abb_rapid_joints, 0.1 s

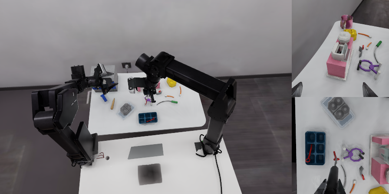R joints 46 104 97 -69 -6 -48, 268 -14 246, 6 26 -96, 99 6 8, 11. L joints 1 100 55 -1 61 45, 389 152 206, 31 -88 -35, -94 -33 0, 67. Camera -115 12 931, 46 -3 -89, -10 -100 -2
T_ROB_R: MoveAbsJ [46.4,104.2,97.4,-69.0,-5.9,-48.0], vmax, fine, tool0;
T_ROB_R: g_MoveTo 11.3;
T_ROB_L: MoveAbsJ [0.8,100.2,55.4,-1.2,61.5,45.1], vmax, fine, tool0;
T_ROB_L: g_MoveTo 66.7;

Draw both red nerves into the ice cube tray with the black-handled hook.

T_ROB_R: MoveAbsJ [48.7,101.7,87.2,-62.8,-8.5,-44.1], vmax, fine, tool0;
T_ROB_R: g_MoveTo 0.0;
T_ROB_L: g_MoveTo 67.5;
